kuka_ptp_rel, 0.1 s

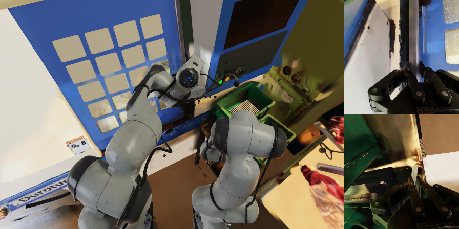R joints -15 13 -3 -165 0 196 -30, 398 -342 33, 30 -11 -95, -17 97 -17, 11. L joints 26 -11 -55 -116 24 152 -54, 599 -116 481, 74 -7 -67, -1 99 -12, 24. Camera -101 -21 1164, 55 -1 -83, -7 -100 -3

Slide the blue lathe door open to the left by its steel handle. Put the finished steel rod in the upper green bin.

R: PTP_REL {A1 -0.08, A2 0.01, A3 0.03, A4 -0.01, A5 -0.12, A6 0.09, A7 0.00}
R: GRIP(0.0)
L: GRIP(0.3)
